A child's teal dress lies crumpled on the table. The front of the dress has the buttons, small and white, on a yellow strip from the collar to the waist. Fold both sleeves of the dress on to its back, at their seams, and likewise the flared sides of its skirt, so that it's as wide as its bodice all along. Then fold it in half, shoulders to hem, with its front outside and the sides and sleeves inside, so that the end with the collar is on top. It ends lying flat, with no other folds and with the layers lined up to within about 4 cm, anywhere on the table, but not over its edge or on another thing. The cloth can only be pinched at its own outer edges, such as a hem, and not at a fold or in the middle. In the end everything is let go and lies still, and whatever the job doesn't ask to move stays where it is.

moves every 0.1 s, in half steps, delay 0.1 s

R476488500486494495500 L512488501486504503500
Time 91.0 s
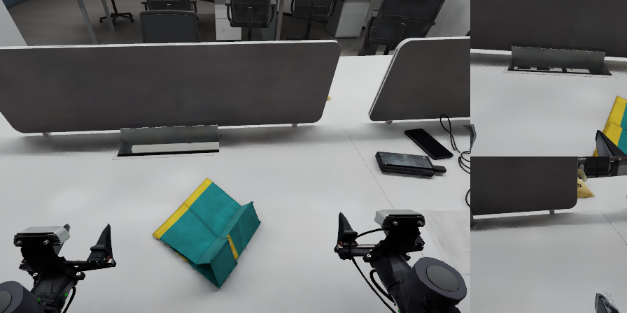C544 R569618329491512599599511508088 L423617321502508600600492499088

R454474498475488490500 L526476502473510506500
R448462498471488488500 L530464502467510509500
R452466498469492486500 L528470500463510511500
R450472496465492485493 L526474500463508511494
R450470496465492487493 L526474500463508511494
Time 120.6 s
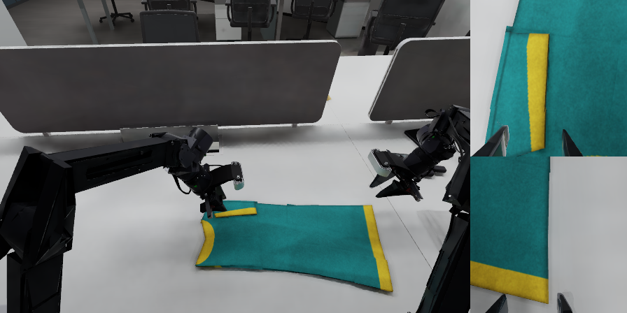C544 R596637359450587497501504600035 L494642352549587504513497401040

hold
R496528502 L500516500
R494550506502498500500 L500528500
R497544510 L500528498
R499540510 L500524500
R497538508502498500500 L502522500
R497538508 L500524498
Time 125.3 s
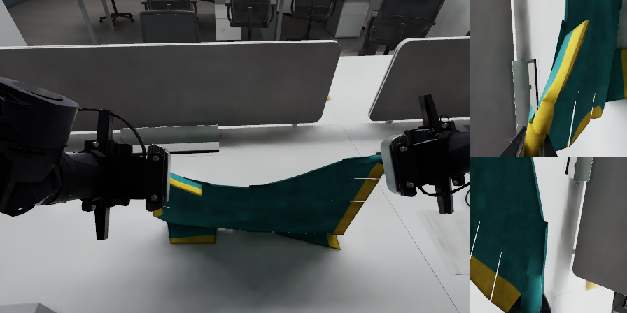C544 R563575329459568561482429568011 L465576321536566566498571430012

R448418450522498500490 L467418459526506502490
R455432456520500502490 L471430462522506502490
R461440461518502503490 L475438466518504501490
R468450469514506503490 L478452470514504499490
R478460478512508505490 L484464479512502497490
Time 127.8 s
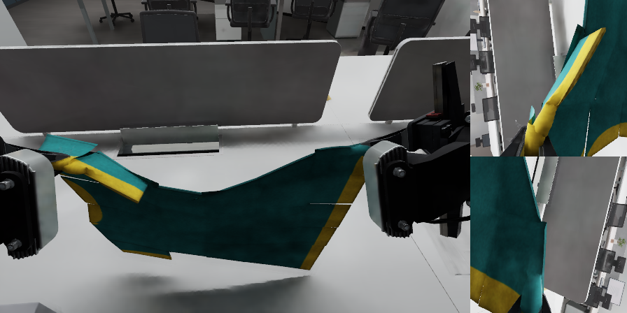C544 R541552309457553573476415547011 L451551303540549577491586450012

hold
hold
hold
hold
hold
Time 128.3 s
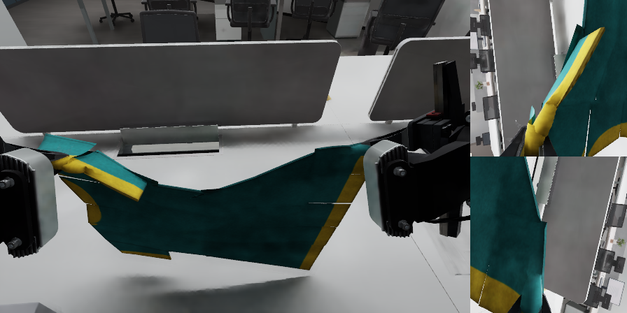C544 R541551309457553573477415547011 L451551303539549578491586450012

hold
hold
hold
hold
hold
hold
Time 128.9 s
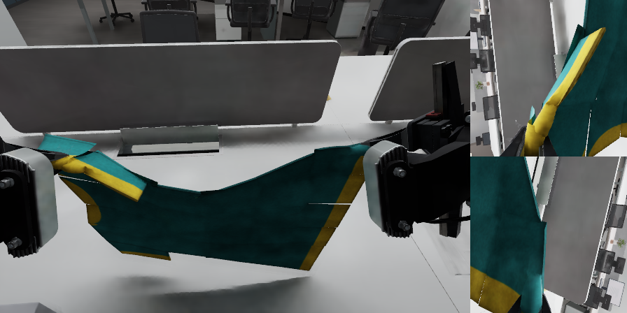C544 R541551309456553573476415547011 L451551303539549578491586450012

hold
hold
hold
hold
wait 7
R500502506 L499502508
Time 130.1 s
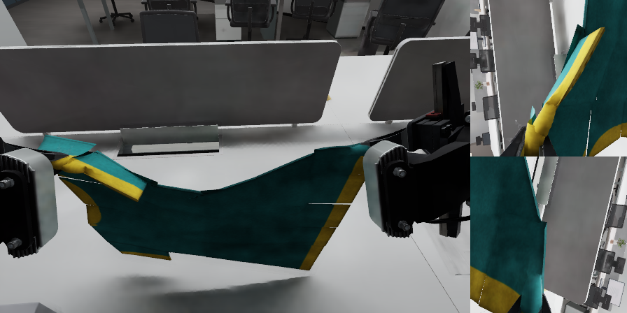C544 R541551309456553573476415547011 L451551303539549578491586450012

R499504514 L499504516498498500490
R496506520 L504508520496502500490
R496508522500496500490 L508510521496504498490
R494512526 L508514525496506498490
R492514527498496500490 L508514529496506498490
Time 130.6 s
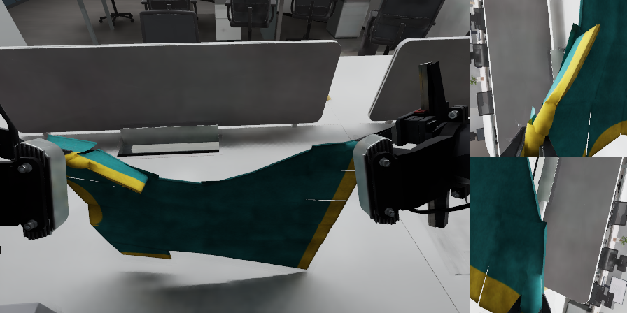C544 R541553313458554573477416548011 L450553307536551578492585448012

R491516533 L509516537494506498490
R493520538498498502490 L509520541494506500490
R493520542498496502490 L507522543492506499490
R490520545498496500490 L507522545490506497490
R490522547496496500490 L506524549488504497490
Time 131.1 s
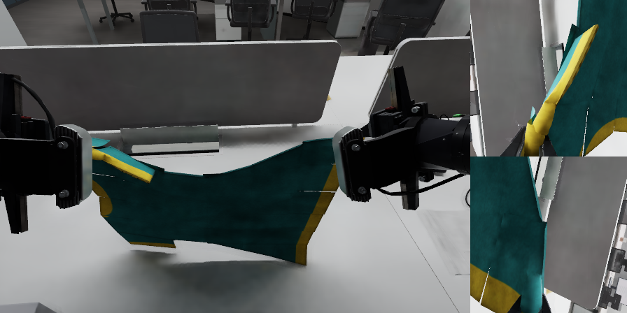C544 R541560324459556572477418552011 L449559317536557574493580441012

R490524549 L506526551488504497490
R492528556496496502490 L504528556486504497490
R491530562496496502490 L503526560486504495490
R492524554 L504522552490504495490
R490524553498496502490 L504522552490506495490
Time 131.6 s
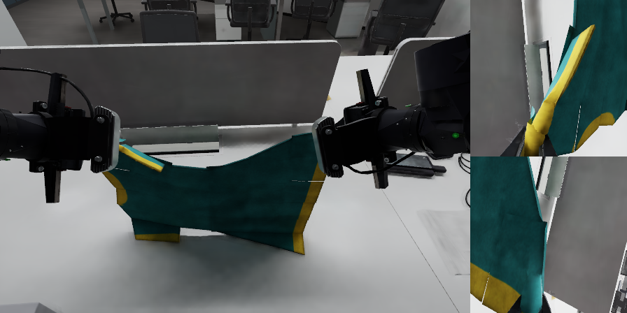C544 R540568337459560569476420556011 L448568331535567566495571430012

R492524558498496502490 L503522558490506495490
R491532565496496502490 L503528566486504497490
R493520540 L505516540492504497490
R493518542498496502490 L503516538492504495490
R492522552496496502490 L504520548488506495490
